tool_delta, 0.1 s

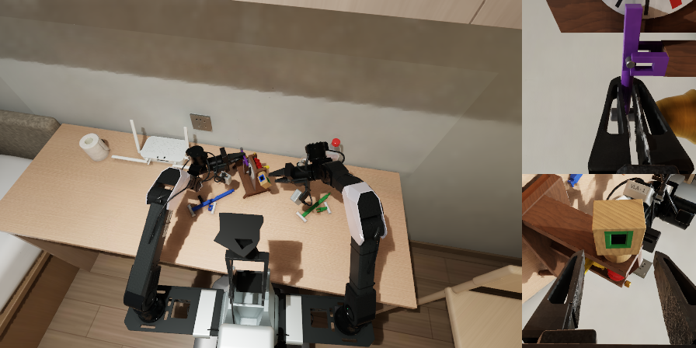R 62 809 525, -87 47 14, -48 -86 -13, 49. L -62 857 661, 94 -2 34, 2 100 2, 8. Camera 989, 1 83 56, 100 -2 0

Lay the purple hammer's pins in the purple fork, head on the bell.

R500500500500500500501 L500508500500499499492
